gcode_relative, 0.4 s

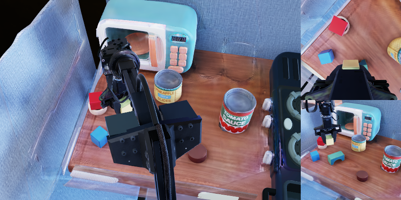R 340 166 86, -1 -1 -100, 74 -67 -1, 28. Camera -108 13 730, 58 12 -80, 21 -98 0

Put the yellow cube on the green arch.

G91 G1 X-17.2 Y-31.1 Z-33.0 A-0.1 B1.0 C12.5 S0.0
